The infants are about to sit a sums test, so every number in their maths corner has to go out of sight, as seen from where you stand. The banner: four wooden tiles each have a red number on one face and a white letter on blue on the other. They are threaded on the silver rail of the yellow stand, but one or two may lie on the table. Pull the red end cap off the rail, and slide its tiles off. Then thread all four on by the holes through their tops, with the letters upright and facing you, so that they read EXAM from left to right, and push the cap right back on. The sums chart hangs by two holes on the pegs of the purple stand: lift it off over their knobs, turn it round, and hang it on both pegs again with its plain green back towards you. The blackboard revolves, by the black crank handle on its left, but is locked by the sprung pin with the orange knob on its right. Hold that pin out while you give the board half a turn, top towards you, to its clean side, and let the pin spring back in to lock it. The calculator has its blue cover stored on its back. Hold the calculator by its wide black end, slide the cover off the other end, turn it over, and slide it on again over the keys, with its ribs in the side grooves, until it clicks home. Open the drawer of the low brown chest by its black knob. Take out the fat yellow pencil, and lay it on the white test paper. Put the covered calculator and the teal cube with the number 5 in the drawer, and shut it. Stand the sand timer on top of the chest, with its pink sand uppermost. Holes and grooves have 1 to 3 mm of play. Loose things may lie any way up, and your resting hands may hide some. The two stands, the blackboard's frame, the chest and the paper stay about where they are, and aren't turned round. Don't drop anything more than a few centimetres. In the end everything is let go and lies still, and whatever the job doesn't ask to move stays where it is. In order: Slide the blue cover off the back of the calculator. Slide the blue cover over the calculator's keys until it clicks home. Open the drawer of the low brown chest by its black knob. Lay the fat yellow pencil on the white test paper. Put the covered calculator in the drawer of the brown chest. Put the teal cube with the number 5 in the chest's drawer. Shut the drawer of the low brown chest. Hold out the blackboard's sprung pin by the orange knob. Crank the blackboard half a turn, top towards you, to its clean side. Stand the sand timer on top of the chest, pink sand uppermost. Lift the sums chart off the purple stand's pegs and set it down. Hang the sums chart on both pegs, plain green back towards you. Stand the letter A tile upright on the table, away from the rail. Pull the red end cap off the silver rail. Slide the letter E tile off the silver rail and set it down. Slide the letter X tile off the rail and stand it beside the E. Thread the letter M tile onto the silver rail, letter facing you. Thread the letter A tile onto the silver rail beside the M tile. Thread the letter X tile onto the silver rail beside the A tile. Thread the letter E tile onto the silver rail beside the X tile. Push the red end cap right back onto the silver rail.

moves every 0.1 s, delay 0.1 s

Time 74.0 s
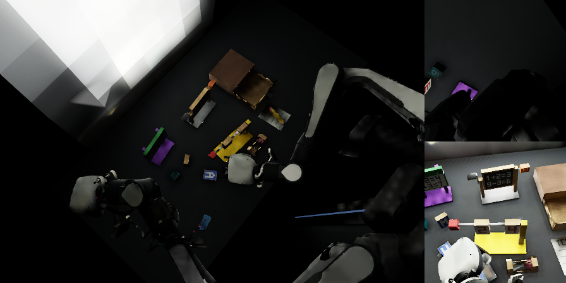C574 R526751293490594467404500528061 L425704271499598520400500492058

R500502499
hold
hold
R500501499500500500460
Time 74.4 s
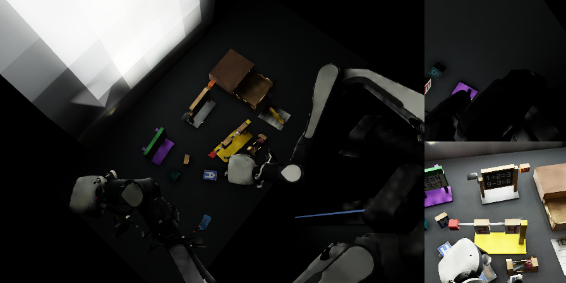C574 R526751293490594467404500528061 L425704271499598520400500492058

R500501500500500500460
R500500500500500500460
R500500500500500500460
R500500500500500500460
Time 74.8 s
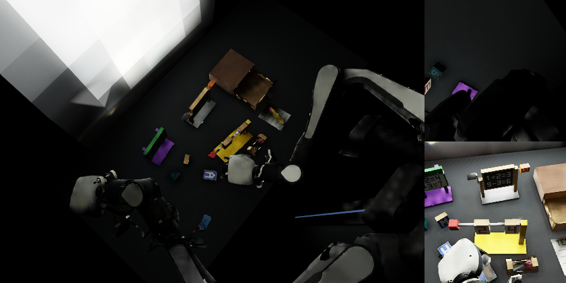C574 R525752293490594467404500528045 L425704271499598520400500492058

R500500500500500500460
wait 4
R500486500
R500472500
R499457505499495503490
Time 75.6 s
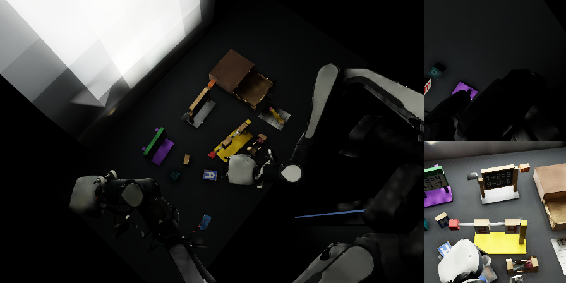C574 R527750293492594467404502528045 L425704271499598520400500492058

R497449512499491506490
R502449523499488508490
R505451528499485509490
R508455533500484510490
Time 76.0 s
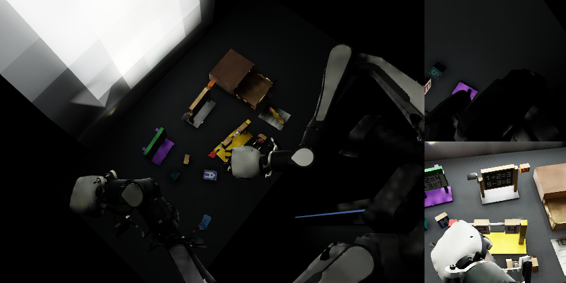C574 R526732297490593464401495514045 L425704271499598520400500492058

R508456536500485511490
R507460542500485511490
R506464546501485512490
R506473548502488509490
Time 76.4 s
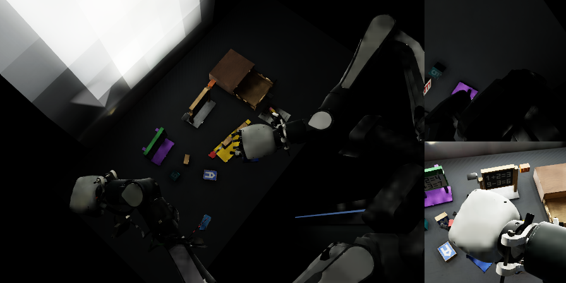C574 R528716308486590460402480490045 L425704271499598520400500492058

R507481546502490506490
R505486537501492504490
R504491530501493502490
R502494526501494501490
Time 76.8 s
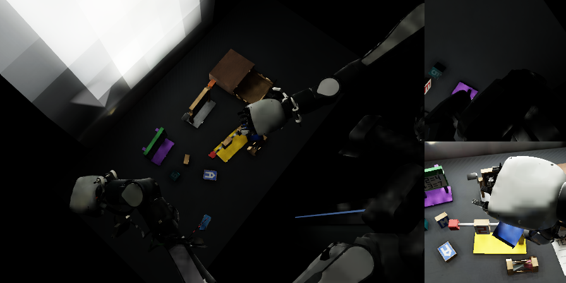C574 R531710322485590459407473475045 L425704271499598520400500492058

R502497524501494500490
R502498523501494500490
R502502529502493498490
R503505533502491498490
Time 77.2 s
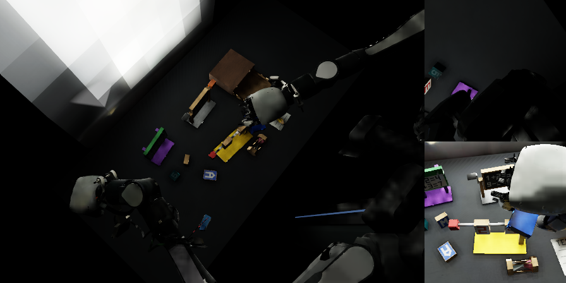C574 R532709329490590458410474466045 L425704271499598520400500492058

R503510538503490497490
R504514539502490495490
R504515538503490495490
R504516537503490495490
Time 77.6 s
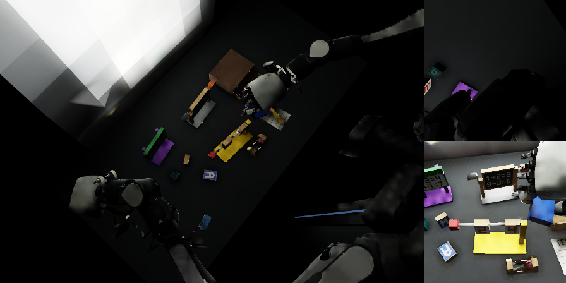C574 R534713342500592460415479452045 L425704271499598520400500492058

R504517535503489495490
R503518533504489495490
R503519533504490495490
R504519533503490495490
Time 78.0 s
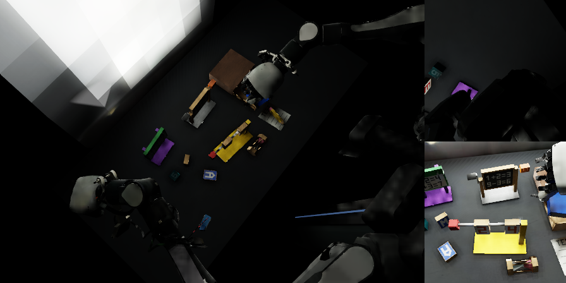C574 R536720355512593467422488438045 L425704271499598520400500492058

R504519532503490495490
R503519530503491496490
R503518526502492497490
R503516521502494498490
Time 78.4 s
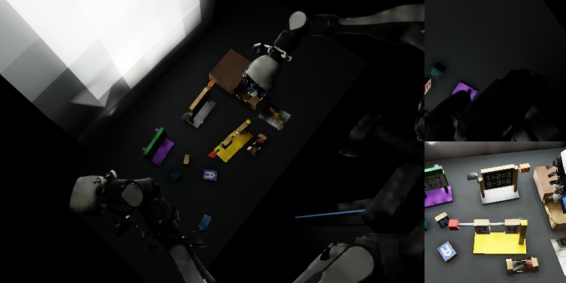C574 R538728367522594474431496427045 L425704271499598520400500492058

R502513516502495498490
R500506509501497499490
R499507504
R498508502
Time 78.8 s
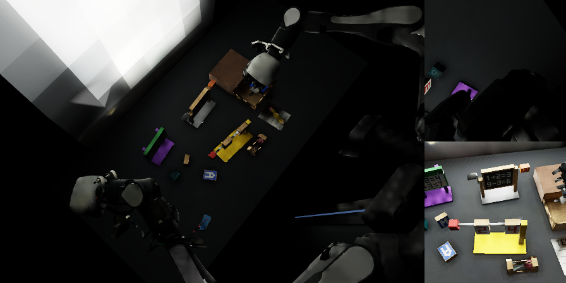C574 R539733373526594478436499423045 L425704271499598520400500492058

R499509501499499500490
R500508502
R499506501
R499506501500499500490
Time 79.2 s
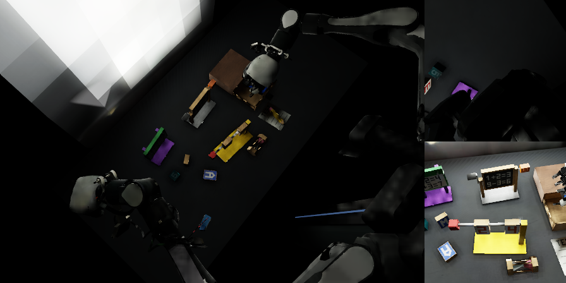C574 R540736374527594478437500423045 L425704271499598520400500492058

R499506501
R499505500
R498502499
hold
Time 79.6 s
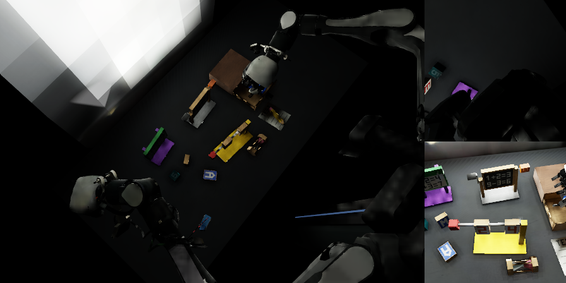C574 R540739374527594479437500422045 L425704271499598520400500492058

R498499499
R498499500
R498499500
R499499500
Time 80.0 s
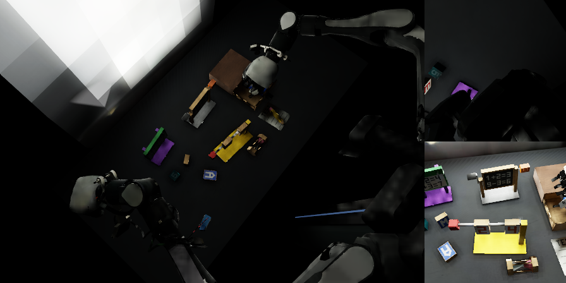C574 R540739374527594478437500422045 L425704271499598520400500492058

hold
hold
R500508500
R500516499
R501515499
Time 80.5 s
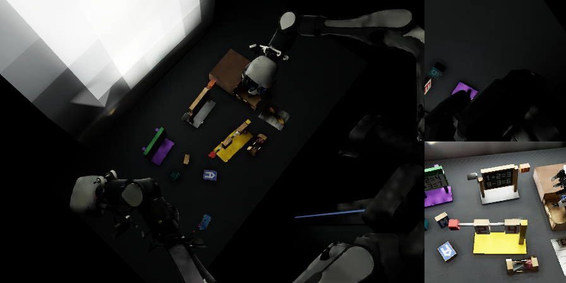C574 R539740374526594478437499422045 L425704271499598520400500492058

R501514500
R500512500
R500512501
R500510500
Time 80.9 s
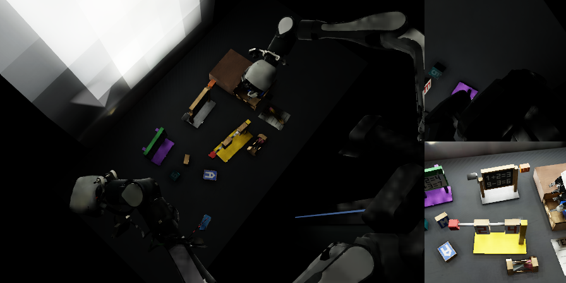C574 R539745374526594478437499422045 L425704271499598520400500492058

R501509500
R500508500
R500508501
R500508501
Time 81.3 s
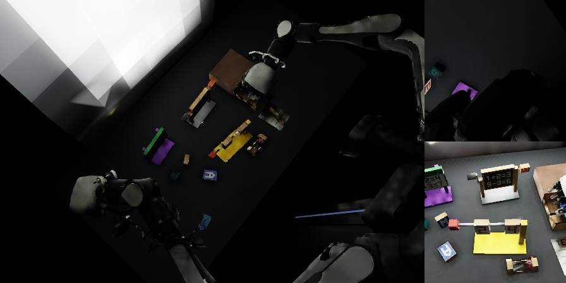C574 R540749374527594478438500422045 L425704271499598520400500492058

R500507500
R501504500
R501502500
R501502500
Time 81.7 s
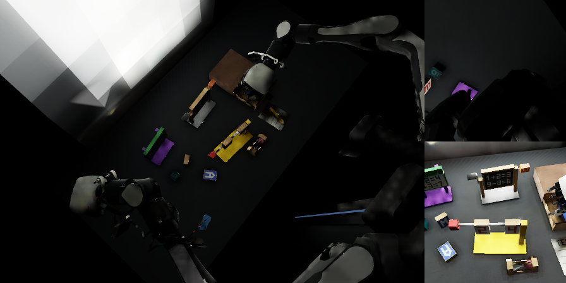C574 R539750374526594478437499422045 L425704271499598520400500492058

R501502500
R501502500
R501502500
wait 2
R501500499500500500516
R501498499500500500516
R501498501500500499511
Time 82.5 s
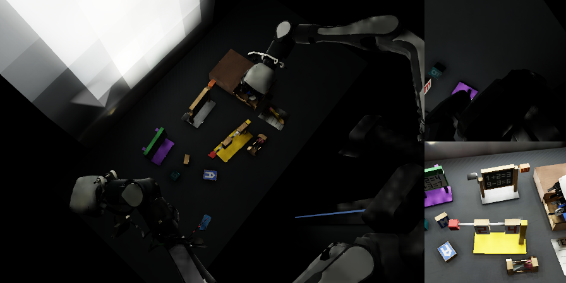C574 R539750374526594477437499422045 L425704271499598520400500492058

R500496501500500500507
R499497502501500500506
R500497502501500500505
R500498501
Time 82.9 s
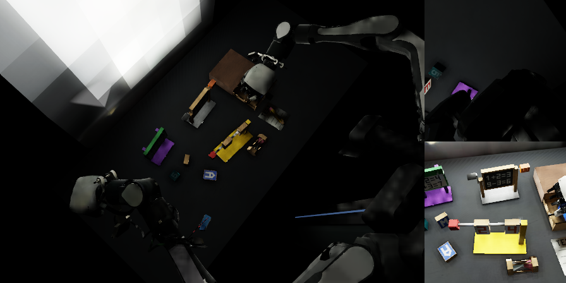C574 R540750374527594478437500422049 L425704271499598520400500492058

R499498501
R499498501
R500497502
R500498501
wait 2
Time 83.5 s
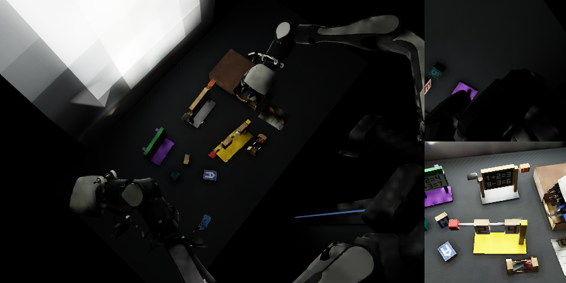C574 R540749374527594478438500422049 L425704271499598520400500492058

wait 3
R500485501 L506508503501505496487
R500470501 L512516506503511492487
R498475501 L508513504503507494493
R501476502500503503500 L508513501503508494500
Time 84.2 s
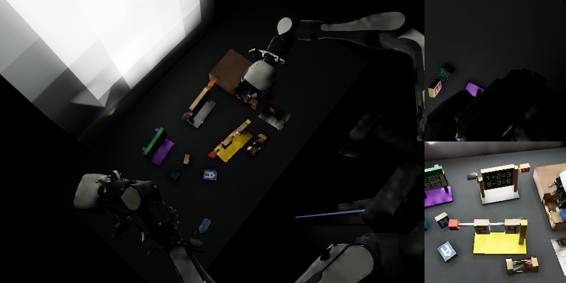C574 R539743374527594478437500422049 L428708274506597522400506501052

R505474504501506502500 L512517503503512492500
R507476504502512503500 L516520507505514490500
R507483508504518505500 L517520507505515490500
R512491507505520504500 L519521508505515491500
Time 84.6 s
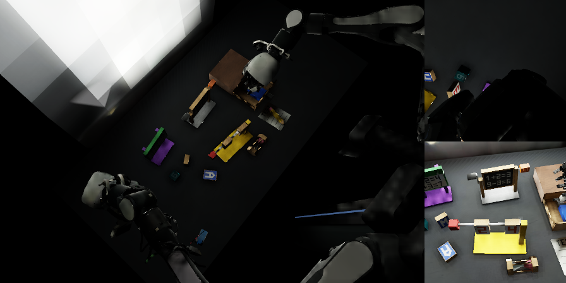C574 R540734375521595477428499430049 L434715276522594525403518519051

R514494506505520504500 L520522509506515493500
R513495505504519504500 L523524510506516497500
R513495505505519503500 L524525510506515499500
R510497503503512501500 L517519504502510500500
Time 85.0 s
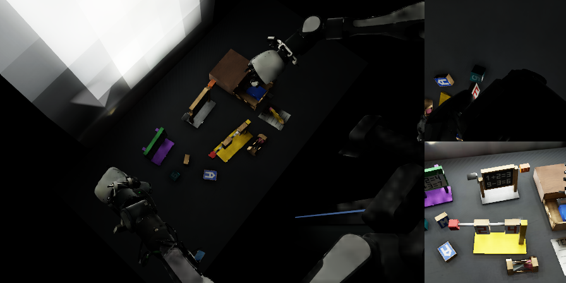C574 R544731379508598480411498455049 L443723281535590528412521543051

R509497502503512501500 L518520504503511499500
R510496504505516501500 L522522508507515499500
R512495504506519500500 L525528504505515504500
R513495504506519500500 L528532506507509504500
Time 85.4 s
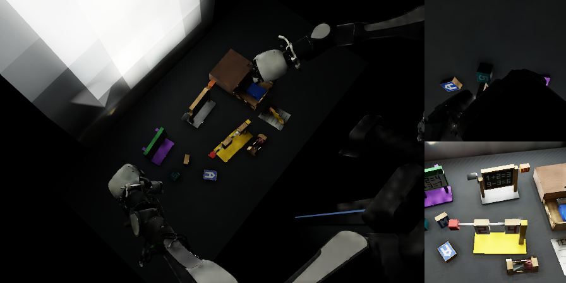C574 R546730380503599484404498471049 L449729284538588529419516557051

R508497501503512500500 L523521506506502499500
R509497500503511499500 L524523506505499502500
R509496502505514499500 L525525508507497507500
R507496502505512499500 L525520509509496503500
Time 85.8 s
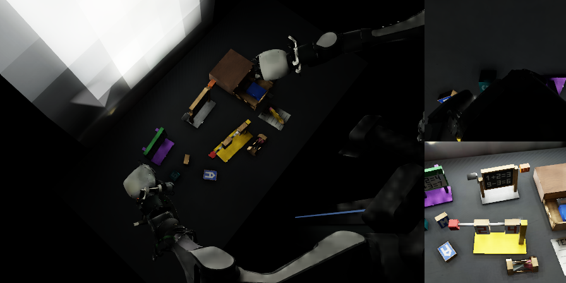C574 R550728382501599489400500491049 L455737286531588535421504561051

R509495502505513499500 L520515504504499499500
R511494502506516499500 L509508500
R513492503506519499500
R513492503505520498500
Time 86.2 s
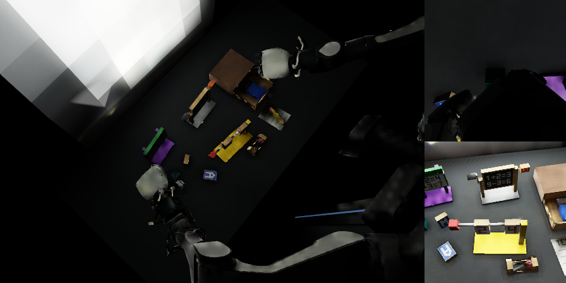C574 R554726384500600497401501513049 L462742288531586540420501560051

R513491502505519497500
R513491502505519497500
R513491500504519496500
R513490501503519495500
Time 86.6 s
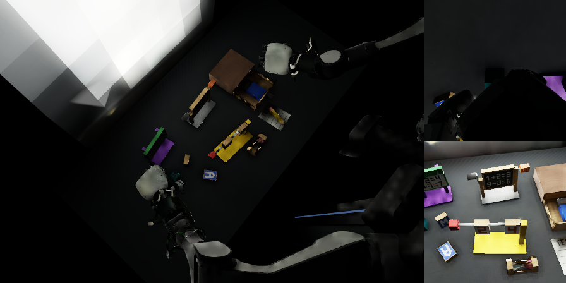C574 R561722387505600504410503543049 L462742288531586540420501560051

R512489502503519495500
R513488502504519495500
R512489501503517495500
R510491501502515496500
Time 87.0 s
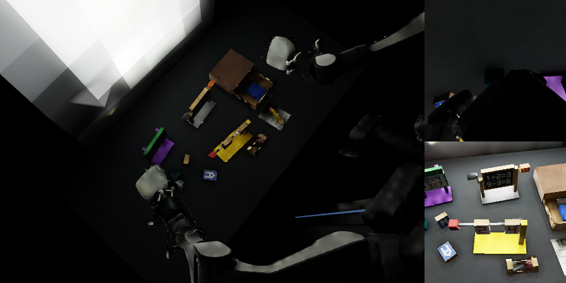C574 R566718388513599506422506563049 L462742288531586540420501560051

R508493502502512497500
R504496501501507498500
R503497500501505498500
R504497500501506498500
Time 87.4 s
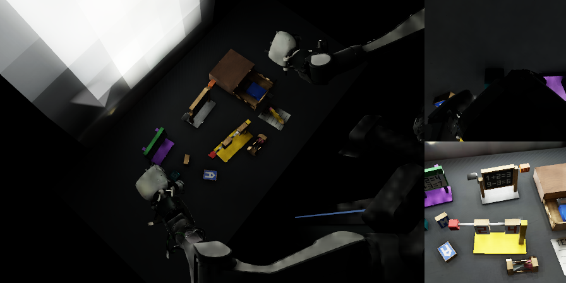C574 R570715388517598506432507573049 L462742288530586540420501560051

R505496500501507497500
R505496501501507497500
R504496501501507498500
R504497500500506498500
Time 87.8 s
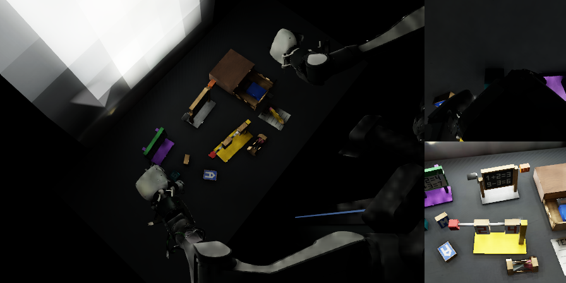C574 R572714389521598506440508580049 L462742288530586540420501560051

hold
hold
hold
hold
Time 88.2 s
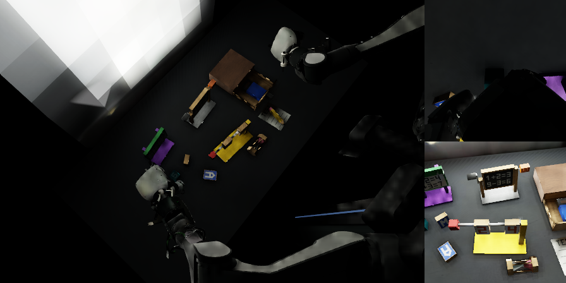C574 R573713389522597505443508582049 L462742288530586540420501560051

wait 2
L504499504
L507497508
L509496509
L508497507
L505504504
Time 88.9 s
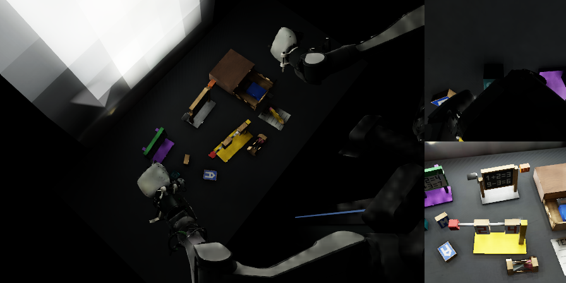C574 R573713389522597505443509582049 L463741290529587540420500560051

L503511503
L503515503
L505515503
L504512502
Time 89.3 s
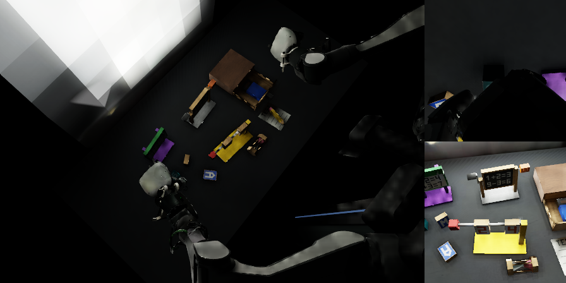C574 R573713389522597505443509582049 L464744291530587540420500560051

L503510502
L502509502
L502509502
L502509502
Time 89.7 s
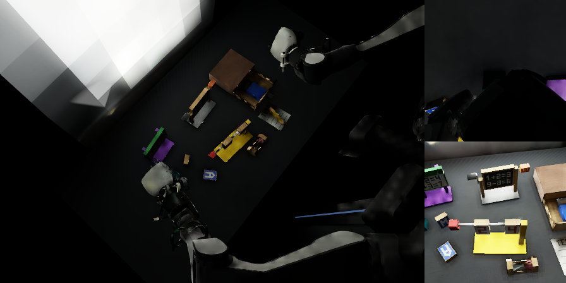C574 R573713389522597505443509582049 L465747291530587540420500560051

L502508502
L502505501
L502503500
hold
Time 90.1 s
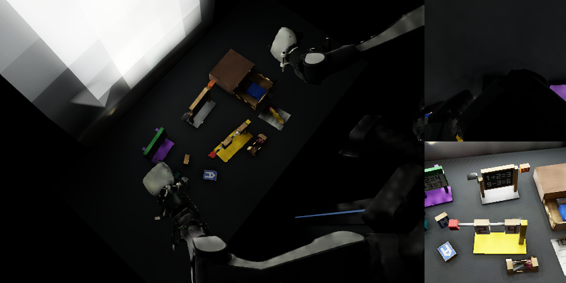C574 R573713389522597505443509582049 L465750292530587540420500560050

hold
L501500501500499499460
L501500501500499499460
L501500501500500500465
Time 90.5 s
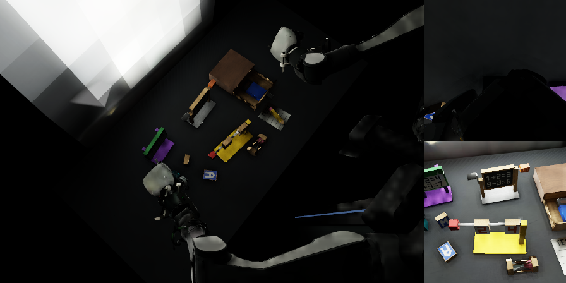C574 R573713389522597505443509582049 L465750292530587540419500559033

L500500500500500500478
L500500500500500500478
L500500500500500500478
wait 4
L500485500
L500471500
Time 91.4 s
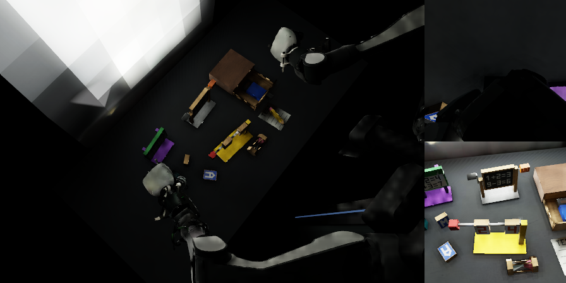C574 R573713389522597505443509582049 L465750292530587540419501559027

L504458509502504498490
L507451518505508497490
L513454528507512496490
L519460534507514495490
